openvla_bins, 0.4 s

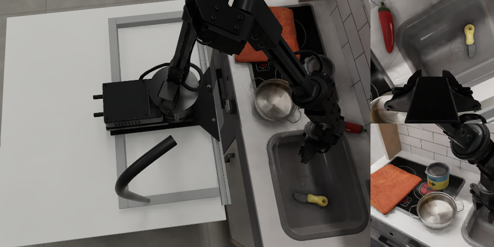R 253 42 619, 18 33 93, -35 90 -26, 37. Camera 695, 0 -28 -96

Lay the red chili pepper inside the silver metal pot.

163 106 127 127 138 129 178
